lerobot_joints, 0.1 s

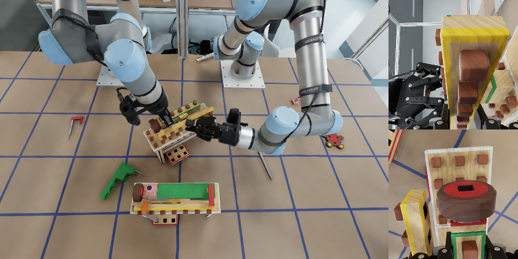R joints 104 -76 86 -97 -76 74, 509 -38 253, -13 22 -97, -86 -50 1, 32. L joints -85 -124 -84 -151 20 -91, 535 34 256, -24 -97 0, 1 0 -100, 31. Camera 869 24 809, -50 5 -87, 2 100 4
{"right_j1.pos": 104.2, "right_j2.pos": -75.6, "right_j3.pos": 86.5, "right_j4.pos": -97.0, "right_j5.pos": -76.1, "right_j6.pos": 73.8, "right_grip.pos": 37, "left_j1.pos": -85.0, "left_j2.pos": -123.6, "left_j3.pos": -83.7, "left_j4.pos": -150.7, "left_j5.pos": 19.8, "left_j6.pos": -91.1, "left_grip.pos": 36}

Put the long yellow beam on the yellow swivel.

{"right_j1.pos": 104.2, "right_j2.pos": -75.6, "right_j3.pos": 86.5, "right_j4.pos": -97.0, "right_j5.pos": -76.1, "right_j6.pos": 73.8, "right_grip.pos": 0, "left_j1.pos": -85.1, "left_j2.pos": -123.3, "left_j3.pos": -84.1, "left_j4.pos": -150.5, "left_j5.pos": 19.6, "left_j6.pos": -91.1, "left_grip.pos": 0}
